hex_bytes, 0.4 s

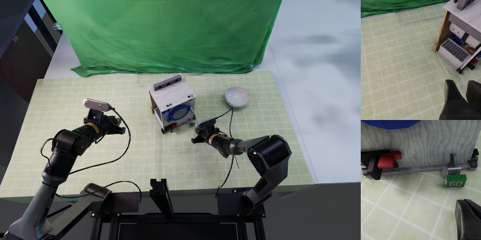R 88 898 447, -45 62 64, 87 14 48, 0. L -229 648 365, 25 69 68, 95 -3 -31, 18. Camera 934, 0 87 49, 100 0 0

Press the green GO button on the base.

7FC7FB7FB8017FF80DFFF800800800800800800D29
